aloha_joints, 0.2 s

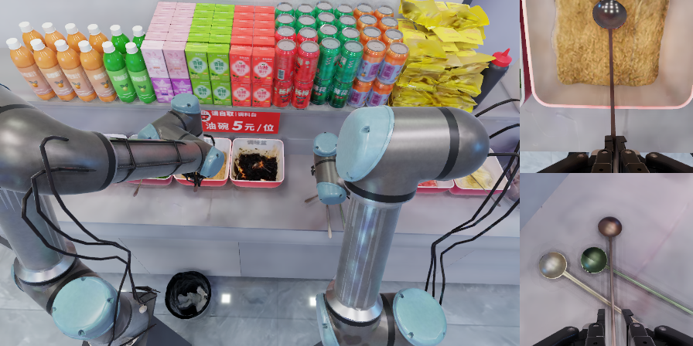R joints 92 -62 129 -164 -101 238, 481 -250 53, 13 -19 -97, -83 -55 0, 20. L joints 58 -73 119 -126 -96 148, 440 201 130, -20 0 -98, 1 -100 0, 7. Camera -132 1 1052, 56 -1 -83, 2 -100 3
[1.014, -1.270, 2.071, -2.201, -1.677, 2.588, 0.08, 1.610, -1.083, 2.252, -2.864, -1.770, 4.154, 0.23]

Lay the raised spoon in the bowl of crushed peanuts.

[1.014, -1.270, 2.071, -2.200, -1.677, 2.588, 0.00, 1.603, -1.029, 2.251, -2.916, -1.767, 4.146, 0.22]
